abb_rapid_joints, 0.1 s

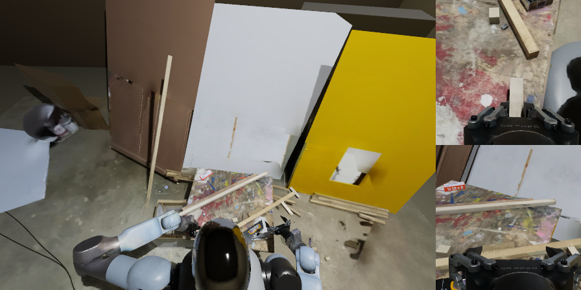R joints -112 77 72 135 18 -31 -38, 302 -341 161, 80 20 -57, 25 -97 1, 103. L joints 12 -23 54 -121 -28 34 32, 280 100 39, 2 -49 -87, -100 -5 1, 22. Camera -49 10 1250, 66 -3 -75, -5 -100 0
T_ROB_R: MoveAbsJ [-111.7,77.3,72.2,134.6,18.4,-31.0,-38.3], vmax, fine, tool0;
T_ROB_R: g_MoveTo 103.4;
T_ROB_L: MoveAbsJ [11.7,-23.1,53.9,-120.9,-27.7,34.5,32.3], vmax, fine, tool0;
T_ROB_L: g_MoveTo 22.2;

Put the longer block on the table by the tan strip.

T_ROB_L: MoveAbsJ [7.7,-30.5,51.8,-119.6,-31.5,41.9,31.6], vmax, fine, tool0;
T_ROB_L: g_MoveTo 0.0;
